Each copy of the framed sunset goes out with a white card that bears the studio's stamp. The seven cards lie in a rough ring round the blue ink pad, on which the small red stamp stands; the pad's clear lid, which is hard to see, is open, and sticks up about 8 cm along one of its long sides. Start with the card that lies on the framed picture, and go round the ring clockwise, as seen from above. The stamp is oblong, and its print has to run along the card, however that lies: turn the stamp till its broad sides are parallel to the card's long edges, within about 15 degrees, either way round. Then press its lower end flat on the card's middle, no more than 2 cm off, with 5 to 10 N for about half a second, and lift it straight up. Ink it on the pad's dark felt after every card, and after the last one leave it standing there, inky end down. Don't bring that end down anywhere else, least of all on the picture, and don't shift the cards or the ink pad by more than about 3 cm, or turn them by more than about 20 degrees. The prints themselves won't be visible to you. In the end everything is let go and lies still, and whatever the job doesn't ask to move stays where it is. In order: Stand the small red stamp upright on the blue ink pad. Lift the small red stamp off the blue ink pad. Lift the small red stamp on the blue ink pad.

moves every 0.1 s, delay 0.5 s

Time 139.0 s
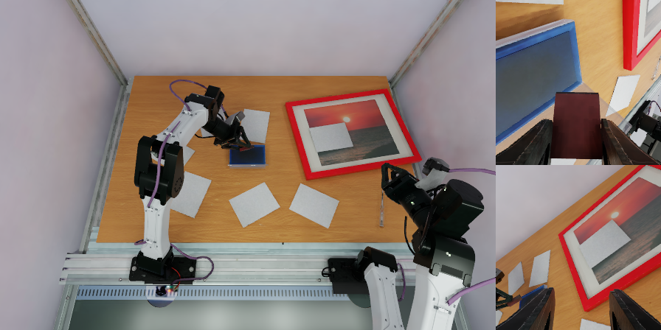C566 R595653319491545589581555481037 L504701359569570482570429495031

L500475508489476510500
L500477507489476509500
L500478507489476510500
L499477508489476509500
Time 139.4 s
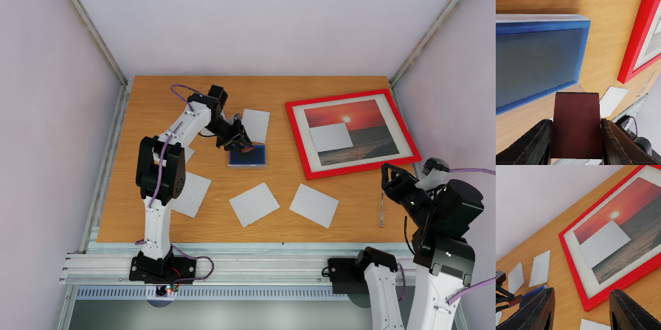C566 R595653319491545589581555481037 L505700358567572482574437522031

L499476509490476509500
L499477508490475509500
L499478507490475510500
L500478507490475510500
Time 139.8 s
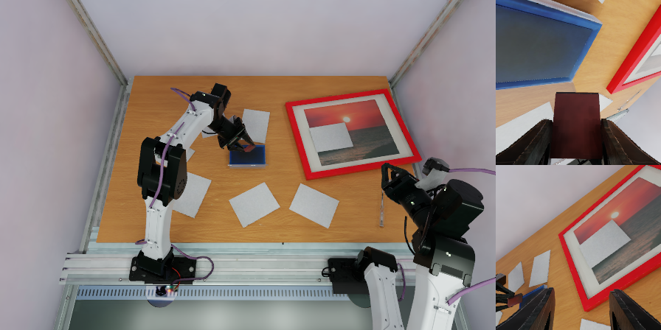C566 R595653319491545589581555481037 L507700358565574482571449548031

L500477508491475510500
L499476509491475509500
L498477509491474509500
L497478509491474509500
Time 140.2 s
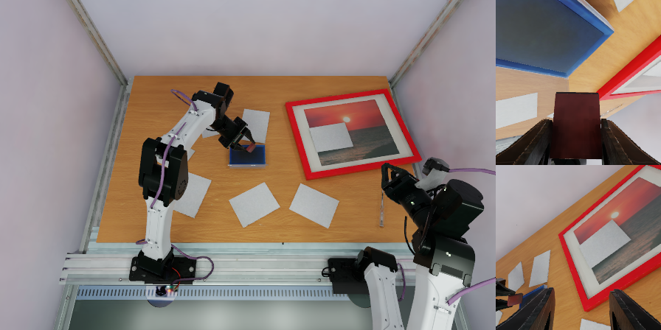C566 R595653319491545589581555480037 L508699358564575483561464570031

L497480509491474509500
L497483510491475508500
L497487511492476508500
L497494513496483506500
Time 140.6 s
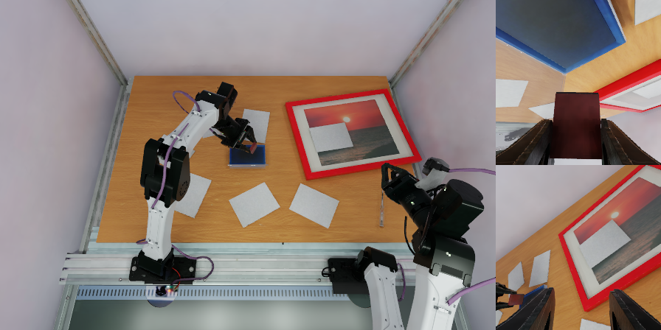C566 R595653319491545589581555480037 L509699358562577484546481587031

L497500514500489504500
L497505513503495502500
L497508514504497502500
L496512512504498502500
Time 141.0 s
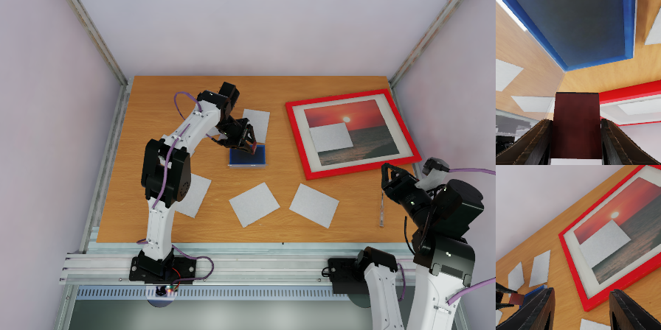C566 R595653319491545589581555480037 L509699357560578484527499596031

L496514509502499502500
L496515508
L496514509
L496513509
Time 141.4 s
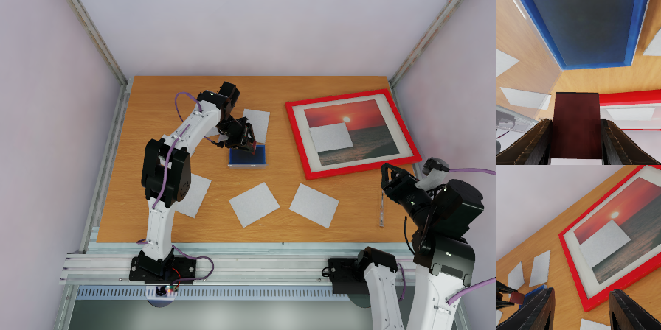C566 R595653319491545589581555480037 L510699359560578486520503598031

L496510508502500501500
L495508507
L495505507
L495503507503500501500
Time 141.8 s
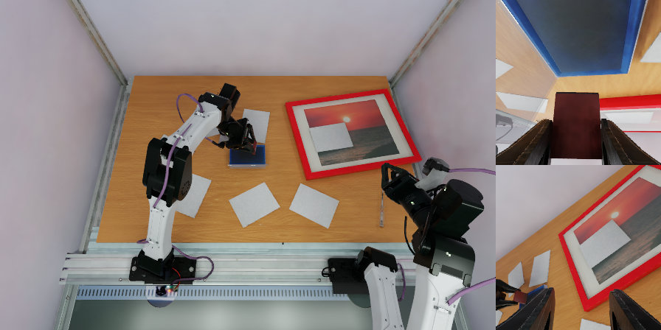C566 R595653319491545589581555480037 L510703359560578485519503598031

L495501507504499501500
L495501507504499501500
L495501507503500501500
L495499508504500501500
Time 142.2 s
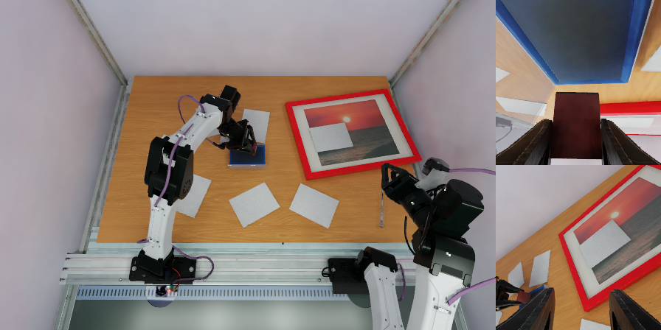C566 R595653319491545589581555480037 L510705359560578484519505598031

L495498508504500501500
L495498508504500501500
L495498508504499501500
L495498508504499501500
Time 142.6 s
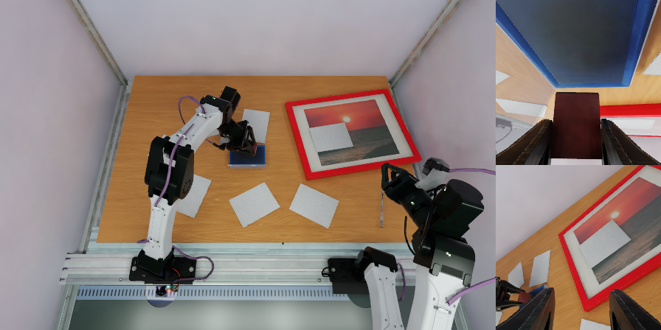C566 R595653319491545589581555480037 L510706359560578484519505598031

L495498508504500501500
L495498508504500501500
L495498507503500501500
L493505511505499502500
L491511515506499502500
L491512515506499502500
L490517514505499503500
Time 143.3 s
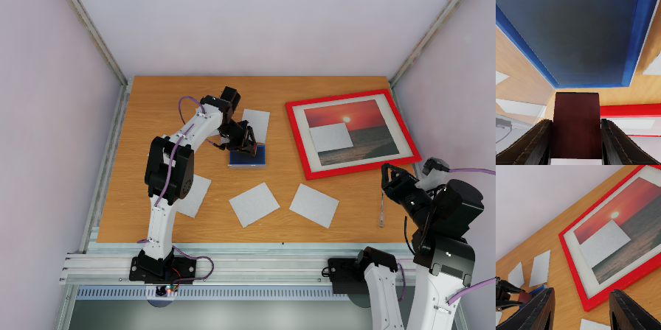C566 R595653319491545589581555480037 L510706359561578485519504598031

L491518511505499503500
L492517510504500503500
L491515508504500504500
L491513509504500504500
L490509508504500504500
L490510508504500505500
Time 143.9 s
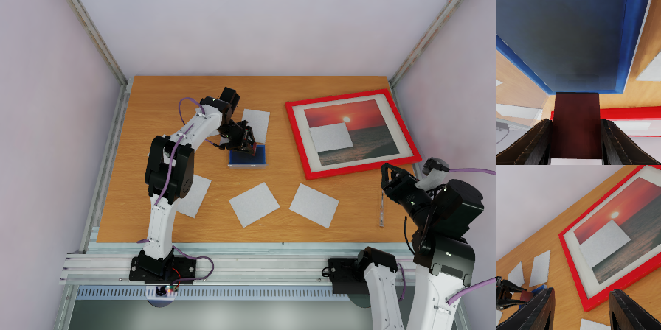C566 R595653319491545589581555480037 L510709361561578486519503598031

L489511507503500506500
L489511507503500506500
L489511507503500505500
L490508508504500505500
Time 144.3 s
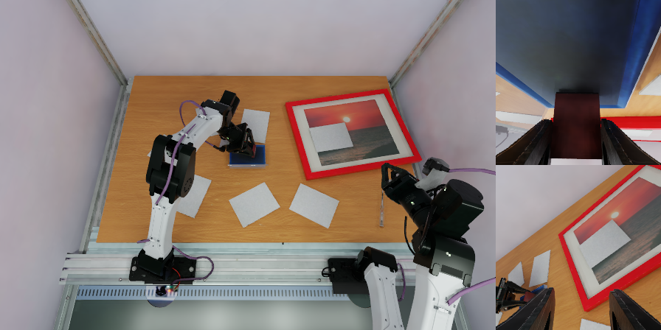C566 R595653319491545589581555480037 L510712361561578486519504598031

L491505509504500504500
L491505509504500504500
L491506508504500504500
L491506508504500504500
L491506508504500504500
L491506508504500504500
L491506509504500504500
L491506508504499504500
L491505508504499504500
L492505508503499504500
L492505507503499504500
L492505507503499504500
L492505507503499504500
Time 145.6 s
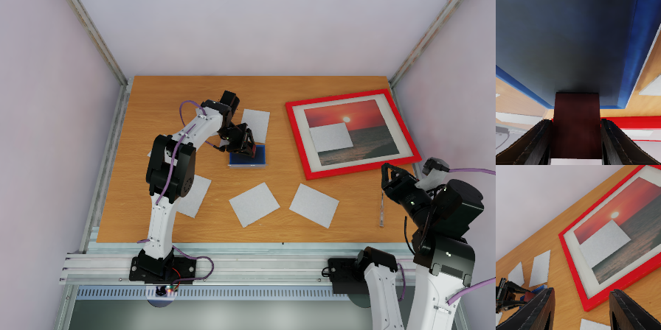C566 R595653319491545589581555480037 L510712361561578486520503598031

L492505507503499504500
L492505507503499504500
L493505507503499504500
L494504506502499503500
L494504505502498503500
L494504505501498503500
L494504504501498503500
L495504504501499503500
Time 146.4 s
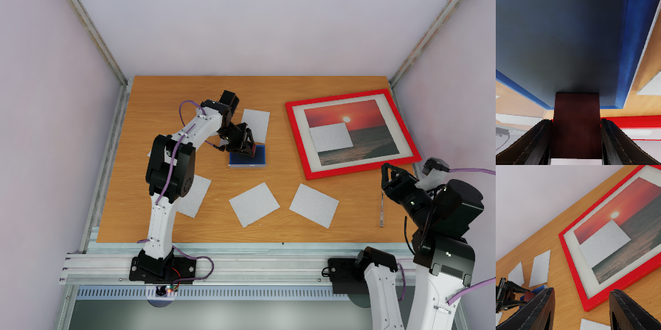C566 R595653319491545589581555480037 L509712361561578486520502598031

L495504504501499503500
L495504503501499503500
L495504503501499503500
L495504503501499503500
L495504503501499503500
L495504503501499503500
L496504502501499503500
L496504502501499503500
L496504502500499503500
L496504502500499503500
L496504502500499503500
L496504502500499503500
L496504502500499503500
L496504502500499503500
L496504502500499503500
L496504501
L497504500
L498504500
L498504500
L498504500
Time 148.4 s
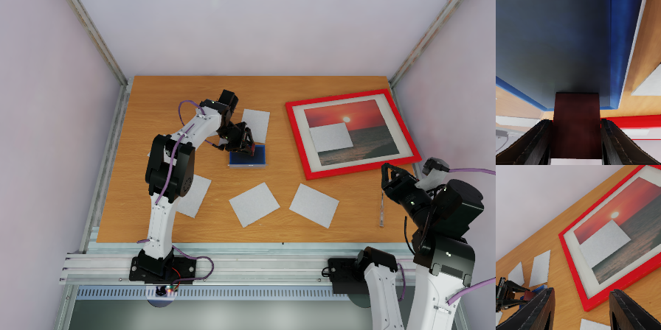C566 R595653319491545589581555480037 L509712362560579488520500598031

R500500500500500500525 L498504500500499502524
R500500500500500500525 L498503499500499501524
R500500500500500500517 L500502499499500500518
L509491495499501494500
L515485493498502492500
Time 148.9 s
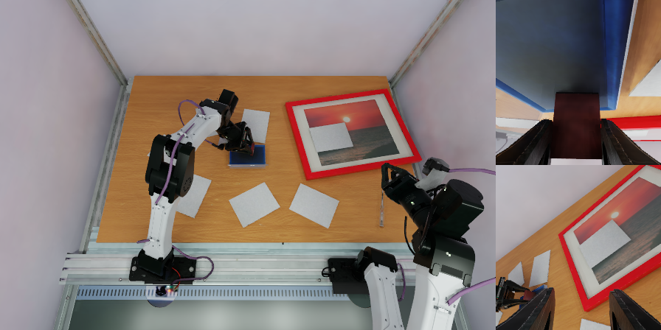C566 R595653319491545589581555480037 L508712363560579488520500598031

L516484492498502491500
L516484492498502491500
L516484492498502491500
L512470493498502491500
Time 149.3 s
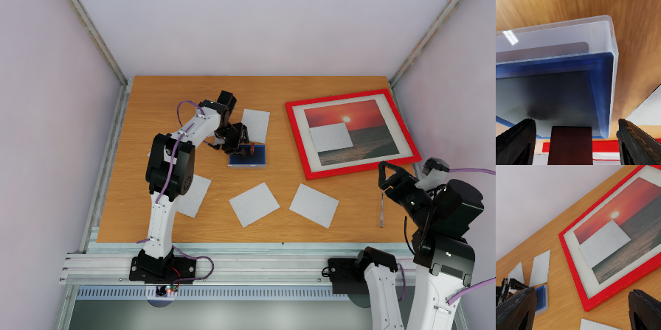C566 R595653319491545589581555480061 L503717365552585491517500599054

L507456494498502491500
L506452494499502491500
R498501501499497498500 L502442496504504490500
R495502502497494496500 L500437493507506490500
R486506506494488492500 L499433488515509490500
R478509510492484489500 L498430486523512490500
R468511514492480486500 L496434480528513491500
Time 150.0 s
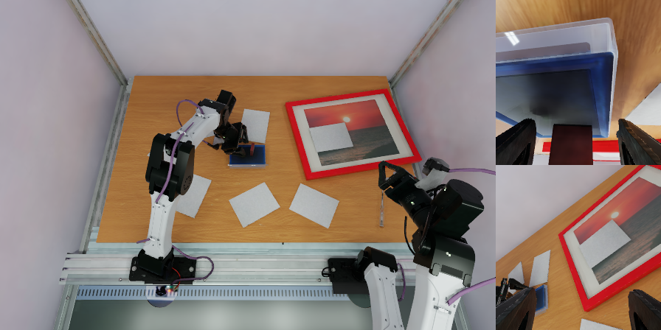C566 R595653319491545589581555480061 L502714365552585491516501599054

R466513516492480484500 L495441479530514491500
R466513517493481483500 L494449482530514492500
R467512520495481483500 L493452484531515493500
R479505516498487486500 L499459490525512493500
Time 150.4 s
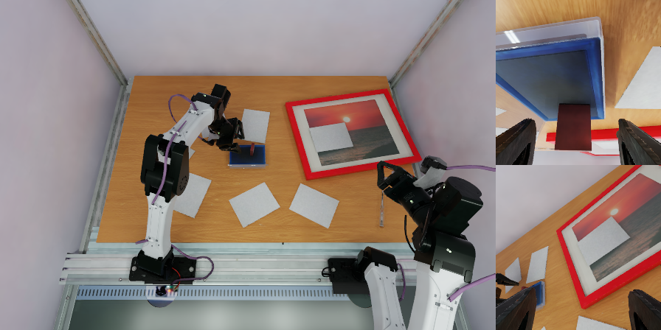C566 R592656320486550586584551484061 L498706364551586494519496598054

R479503517500487487500 L499459489525513494500
R476501520502486487500 L498458487526513495500
R476496517503487489500 L499464486522512495500
R472500520503485489500 L496459483524512496500
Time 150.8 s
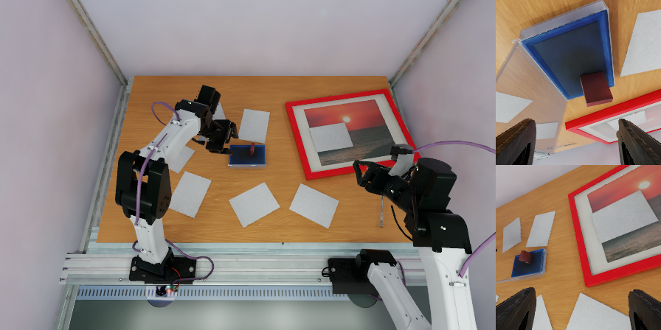C566 R579662325473562574592540501061 L492696357551586508528475593054

R471502521502484489500 L496455484526512497500
R475499519503486491500 L498463484522511497500
R471501521503484490500 L496461482524512498500
R469502521503483490500 L495460482525513499500
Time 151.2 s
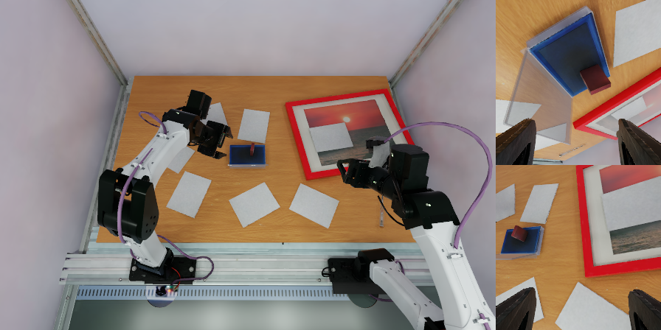C566 R571667329469570564594530512061 L487690353550585519535460585054

R472499519503485491500 L497467483521512499500
R469502521503483491500 L495463482523512500500
R468504520502482490500 L495462481525512501500
R472501518503484492500 L497469482521511500500
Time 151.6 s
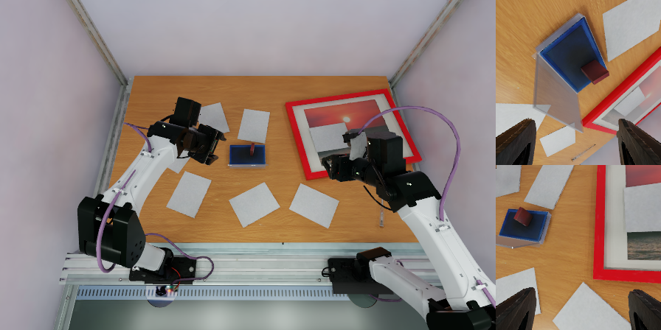C566 R564672333467575557594523524061 L482683349548582531541447574054

R469505518502482491500 L495465480523512502500
R468507517501481491500 L494462481525512503500
R472503515502483492500 L496471483520511502500
R469508514500481491500 L494468480522511504500
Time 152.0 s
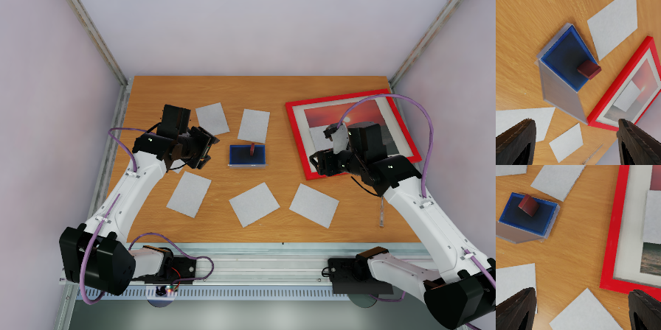C566 R555675339464579549591517538061 L477677344546579541548439563054

R469511512499479490500 L493466479523512506500
R474507510499482492500 L497474481519511505500
R470511510498480491500 L495470478521511506500
R469514506497478490500 L493471476521511508500
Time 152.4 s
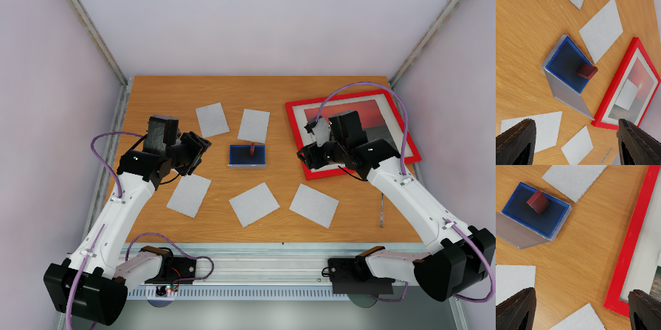C566 R546678345463582543584511553061 L471670339542574553555433549054

R474508504497482493500 L496479479516511506500
R471512504496479492500 L494475477518510508500
R472514502495478491500 L494475476519511510500
R465514507495474490500 L490473472521510513500
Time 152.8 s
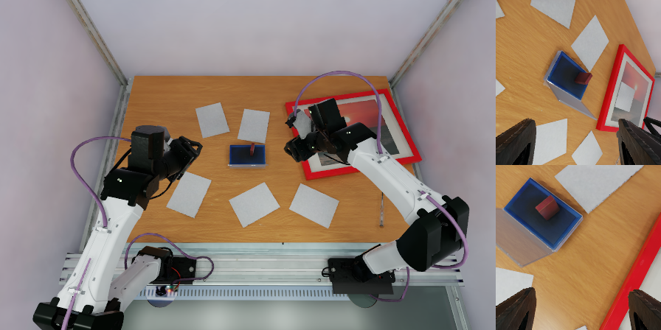C566 R539682351463586536576505565061 L466662335539567564562430535054

R462518506495471490500 L487469470524510515500
R467521501493470489500 L488469471524510517500
R471519498493470489500 L489473472523509518500
R477516495493470489500 L491476474521509519500
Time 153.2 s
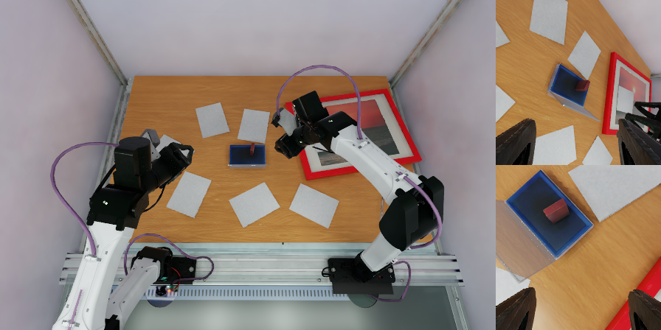C566 R531684356464589529564501576061 L461657330534560572570432524054

R482515490492470489500 L492476476521508519500
R491511484492477490500 L499483483515509515500
R497516481492484491500 L505486487513510512500
R501520479492490492500 L509489490510510510500
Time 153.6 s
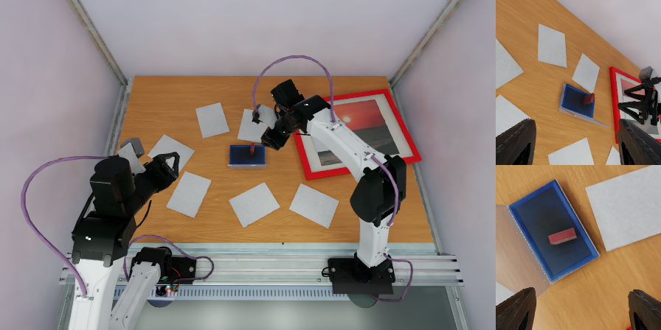C566 R519690364466592519544498590061 L453647322526548584580441509054

R500519484493494494500 L509488491511509509500
R497520489495496495500 L509488491511509507500
R497518491496497495500 L509489492510509506500
R497514492497497496500 L510488494509509505500
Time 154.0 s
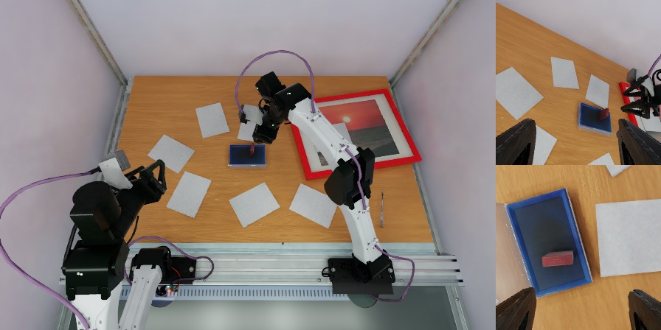C566 R514694367470595511524497597061 L447642316516539591589454504054

R497511493498497496500 L512488495509510504500
R498508493498497497500 L514487493511510507500
R498506494498497497500 L512485492514509509500
R498503494499497498500 L512484492515509510500
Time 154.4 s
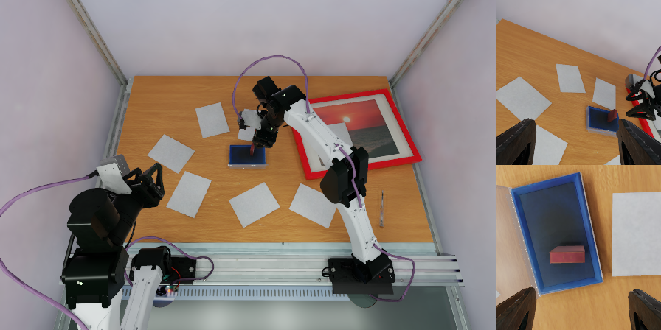C566 R514699365473596506521500598061 L445641314513536592592461502054

R498502493499497498500 L511483496514508508500
R499502492498498498500 L511483499512508505500
R499502492498498498500 L513484500510508502500
R499502492498498498500 L513485499509508501500
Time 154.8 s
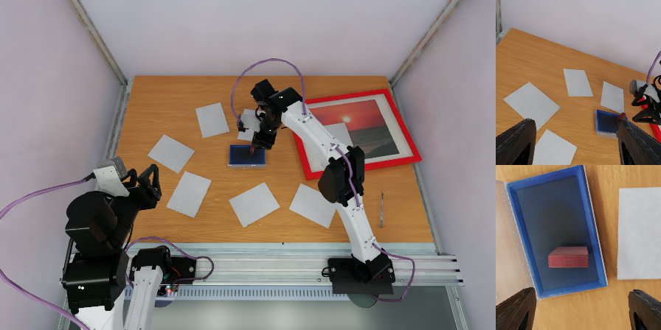C566 R513701365474597505521501598061 L444641313511534593594467502054

R499502492498498498500 L513485499509509500500
R499502492498498498500 L514485499509509500500
R499502492498498498500 L514485499509509500500
R500502493499498498500 L517485499509511500500
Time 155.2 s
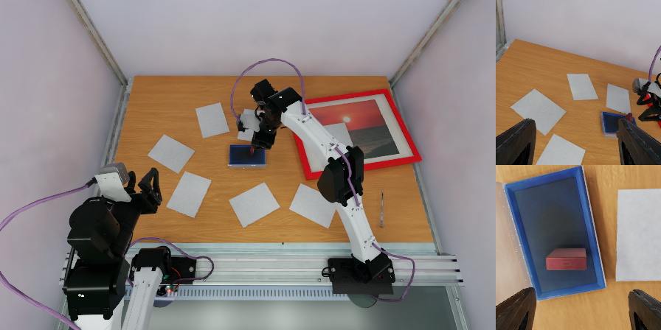C566 R513701365474596505521501598061 L443641312508531595596473501054

R501502495 L517485499509510500500
R502501498 L515485499509510500500
R504501499 L515485499509510499500
R504501499 L514485499509509499500
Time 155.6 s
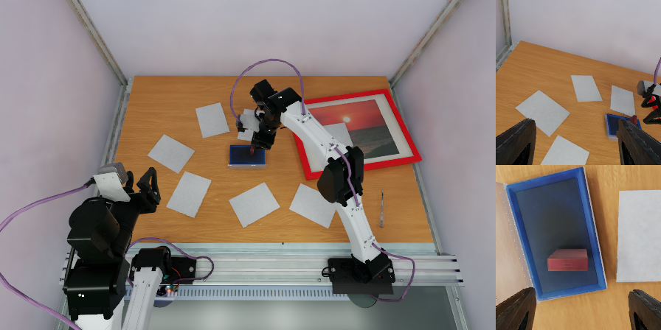C566 R512701364474597505520501598061 L442641312507531595596474502054

R503501499 L516485499509510499500
R503501499 L519485499509511499500
R503501499 L517485499509511499500
R503501499 L516485499509510499500
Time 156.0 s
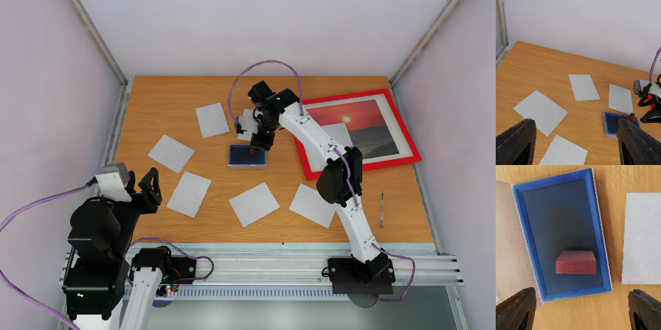C566 R512701363475597504518501598061 L443641312507531595597474502054

R503501499 L515485499509509499500
R503501499 L517485499509510499500
R503501499 L517485499509510499500
R503501499 L515485499509509499500
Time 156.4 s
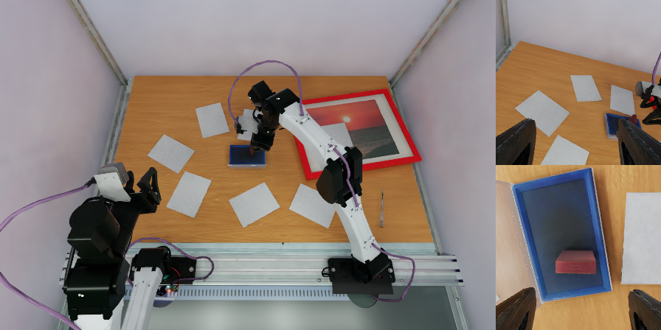C566 R512701364475597504518501598061 L443641312508531595597474501054

R503501499 L514485499509509499500
R503501499 L514485499509509498500
R503501499 L514485499509509498500
R503501499 L515485499509509498500
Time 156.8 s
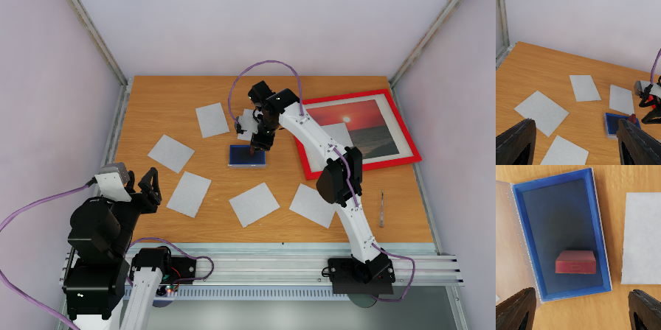C566 R512701364475597504518501598061 L443641312508531595597475501054

R503501499 L517486499509511499500
R503501499 L517485499509511499500
R503501499 L516485498509510499500
R503501499 L517485498509511498500
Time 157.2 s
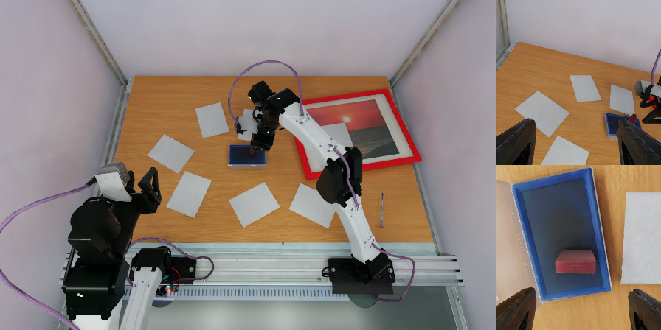C566 R512701364475597504518501598061 L442641312506531595597475502054

R503501499 L517485498509511499500
R503501499 L517485498509511499500
R503501499 L518485498509511499500
R503501499 L518485498509511499500
R503501499 L518485498508511499500
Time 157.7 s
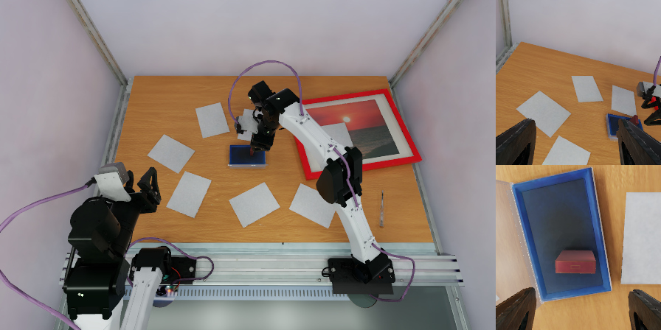C566 R512701364475597504518501598061 L442641312506531595597475502054

R499510498 L517485499508511499500
R496517498 L517485499508510499500
R495518498 L516485499508510499500
R492516502 L516485499508510499500
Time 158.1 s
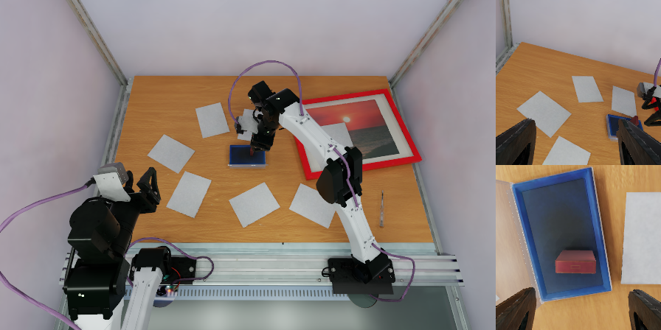C566 R512701364475597504518501598061 L442641312506531595597474502054

R490514505 L515485499508510498500
R491516505501500501500 L515485499508509498500
R493517504 L515485499508510499500
R494516503 L517485499508511499500
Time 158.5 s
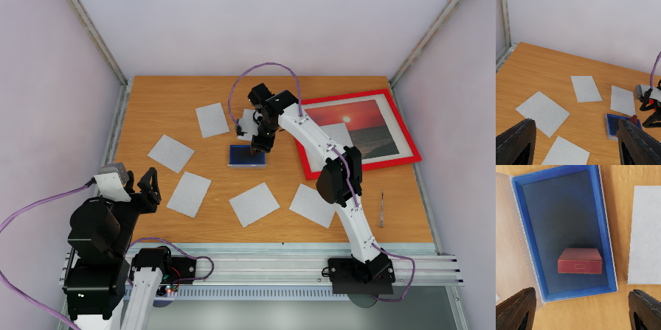C566 R513705362477597501518503598061 L443641312507531595597475501054

R494512504 L517485499508510499500
R493510504 L517485499508511499500
R494513504 L517485499508511499500
R494514503 L515485499508510499500
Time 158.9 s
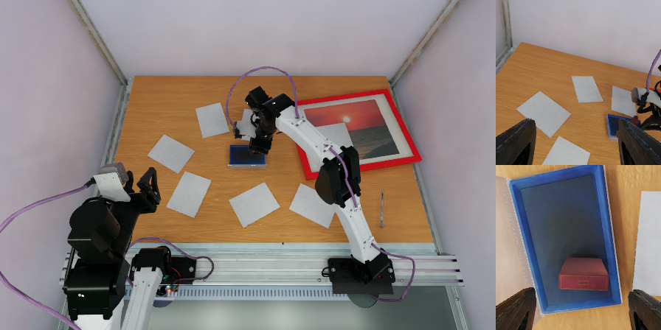C566 R511708362477597502517502599061 L442641312506531595597474502054

R496513502 L517485499508510499500
R497510502 L518485499508511499500
R497507502 L518485499508511499500
R497506502 L515485499508510499500
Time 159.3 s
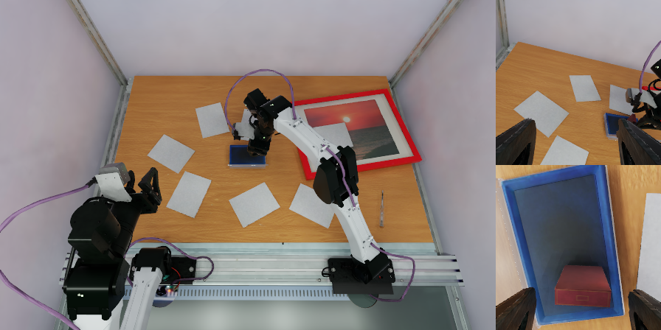C566 R510709363476597502516502599061 L442641312506531595597474502054

R497506502 L515485499508509499500
R498506502 L514485499508509499500
R498506502 L516485499508510499500
R498506502 L515485499508510498500
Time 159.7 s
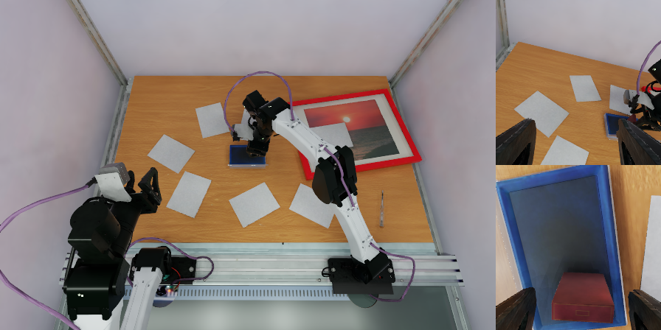C566 R509711363477597502516502599061 L443641312508531595597474500054

R498506502 L515485499508509499500
R498505502 L515485499508510499500
R498505502 L517485499508511499500
R498506502 L516485499508510499500
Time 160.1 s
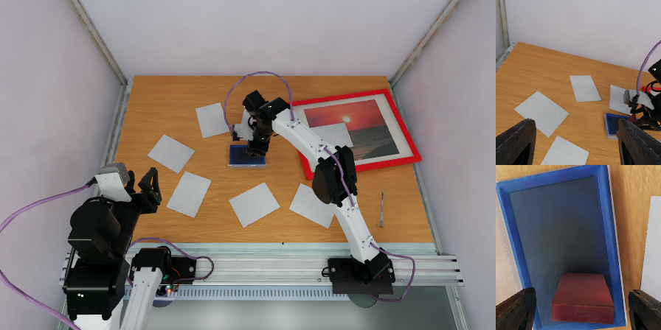C566 R509711363476597502516502599061 L443641312507531595597475501054

R498505502 L517485499508510499500
R498505502 L518485499508511499500
R498506502 L517485499508510499500
R498505502 L514485499508509499500
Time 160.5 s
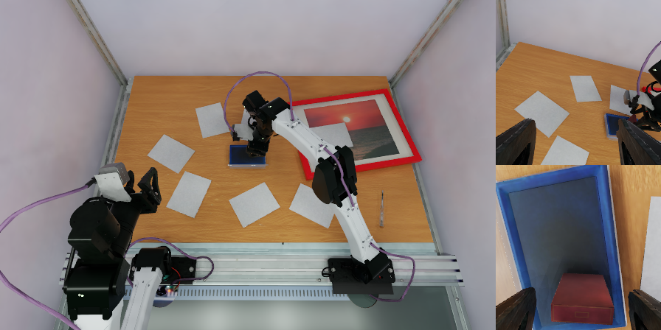C566 R509711363476597502516502599061 L442641312506531595597474502054

R498505502 L514485499508509499500
R498505502 L514485499508509498500
R498505502 L515485499508509498500
R498505502 L516485499508510499500
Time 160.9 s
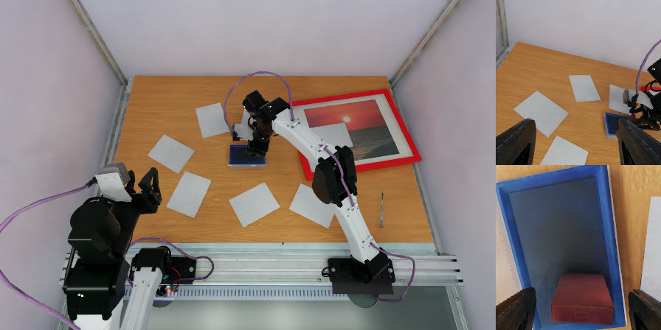C566 R509711363476597502516502599061 L443641312508531595597474500054

R498505502 L516485499508510499500
R499505501 L516485499508510499500
R499504501 L516485499508510498500
R499503500 L516485499508510498500
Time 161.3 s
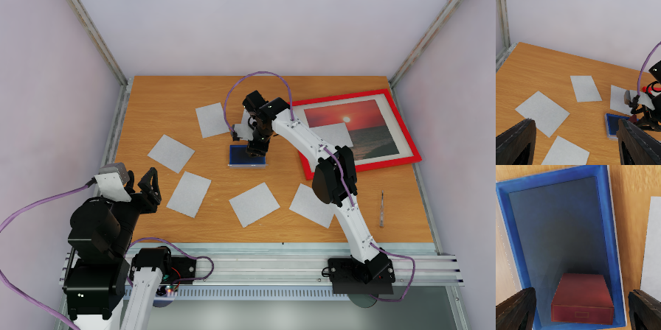C566 R509711363476597502516502599061 L442641312506531595597475502054

R499503500 L516485499508510499500
R499503500500501500464 L516485499508510499500
R500503500500501500464 L516485499508510499500
R500503500500501500476 L516485499508510498500
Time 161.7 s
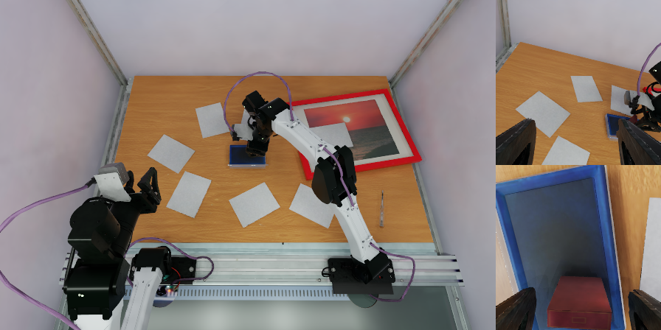C566 R509712363476597503516501599061 L442641312506531595597475502054

R500502500500501500495 L516485499508510498500
R500502500500501500495 L517485499508510499500
R500502500500501500495 L517485499508510499500
R500502500500501500505 L516485499508510499500
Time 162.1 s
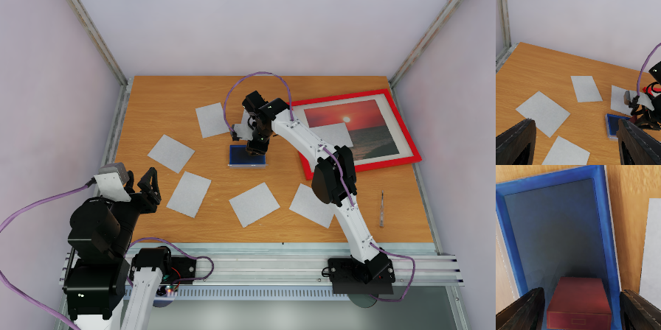C566 R509712363476597503516501599031 L442641312506531595597475502054

R500502500 L515485499508509498500
R500502500 L514485499508509498500
R500502500 L514485499508509498500
R500487500 L515485499508510498500
R500471500 L516485499508510498500
